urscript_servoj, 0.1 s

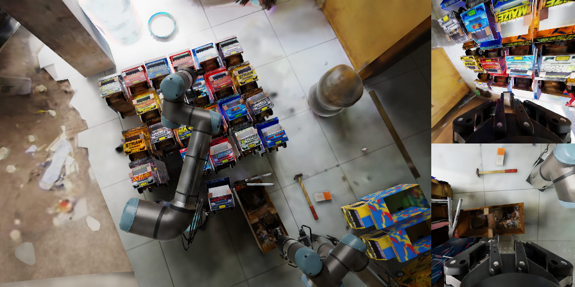R joints 149 -116 113 -93 -86 -64, 42 -26 325, 0 12 -99, -84 -54 -7, 36. L joints 90 -86 80 -122 -91 -31, 662 517 488, 61 -1 -79, -41 85 -33, 17. Camera 199 297 1447, 18 5 -98, 25 -97 0
servoj([2.5998, -2.0306, 1.9765, -1.6204, -1.5094, -1.1127]) # right
rq_move(150) # right
servoj([1.5793, -1.4978, 1.4026, -2.1297, -1.5903, -0.5442]) # left
rq_move(204) # left

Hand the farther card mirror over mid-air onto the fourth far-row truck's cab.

servoj([2.6958, -1.9473, 2.1232, -1.7470, -1.5776, -1.1741]) # right
servoj([1.6011, -1.3096, 1.1876, -1.9644, -1.4386, -0.3072]) # left
rq_move(254) # left
